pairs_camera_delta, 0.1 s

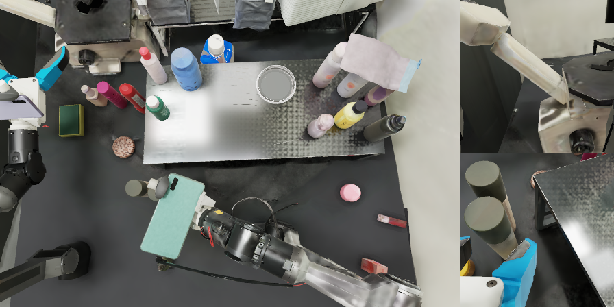R -159 111 745, -59 -14 79, 39 -91 13, 72. L -500 -268 701, -11 -98 16, 99 -9 13, 157. Camera 855, -1 -15 -99

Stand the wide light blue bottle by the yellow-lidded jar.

R: position x=+35 y=-7 z=-50 rotation rx=+1.7 ry=+1.8 rz=-0.1 grip=+1 | L: position x=+0 y=+0 z=+0
